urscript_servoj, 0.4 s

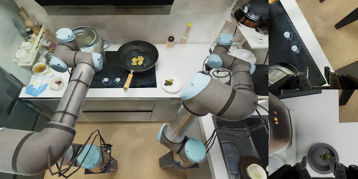R joints 54 -78 101 -120 -101 -32, 521 -553 191, 0 -22 -98, 8 97 -22, 55. L joints 81 -95 100 -100 -88 -68, 494 343 300, 9 3 -100, -85 52 -6, 42. Camera -97 48 1067, 50 -2 -87, -5 -100 0
servoj([0.9424, -1.3623, 1.7546, -2.0927, -1.7558, -0.5609]) # right
rq_move(94) # right
servoj([1.4071, -1.6515, 1.7517, -1.7535, -1.5274, -1.1818]) # left
rq_move(134) # left

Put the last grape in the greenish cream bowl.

rq_move(92) # right
servoj([1.1999, -1.7101, 1.6339, -1.5307, -1.5303, -1.6152]) # left
rq_move(133) # left
